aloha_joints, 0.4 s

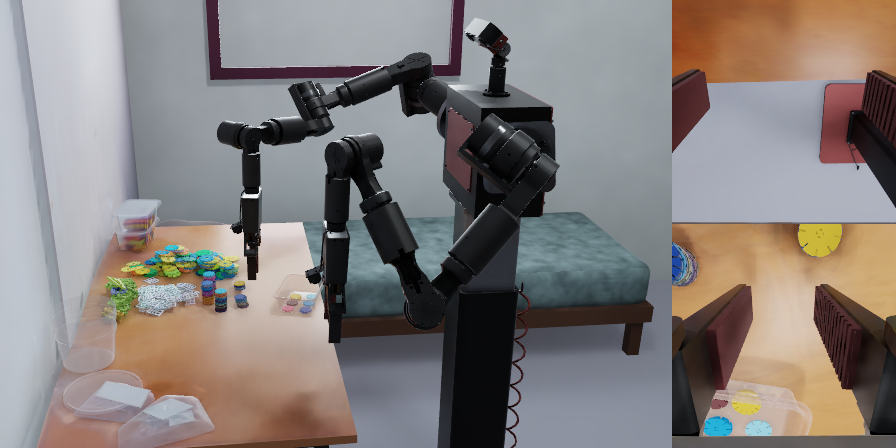R joints -14 84 53 -40 51 95 51, 541 -49 62, 2 1 -100, -12 -99 -1, 38. L joints 50 71 -95 -114 -48 141 -50, 383 458 146, 4 -1 -100, 0 -100 1, 86. Camera 514 1776 855, -10 -93 -34, -99 11 0
[0.868, 1.246, -1.663, -1.985, -0.836, 2.465, -0.867, 1.00, -0.252, 1.458, 0.920, -0.697, 0.897, 1.651, 0.890, 0.44]

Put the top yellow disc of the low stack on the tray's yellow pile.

[0.868, 1.246, -1.663, -1.985, -0.836, 2.465, -0.867, 1.00, -0.237, 1.441, 0.928, -0.560, 0.885, 1.584, 0.746, 0.45]
